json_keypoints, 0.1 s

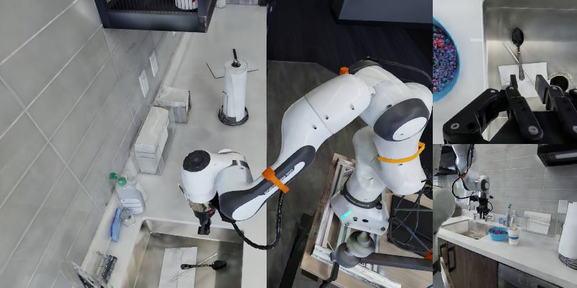R 441 403 311, -8 2 -100, -36 93 5, 30. Camera 245 708 1157, 31 -58 -76, -88 -47 0
{"arm": {"points": [450.0, 400.8, 431.1, 449.7, 380.0, 310.2, 431.6, 427.0, 312.7]}}

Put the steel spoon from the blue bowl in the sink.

{"done": true}
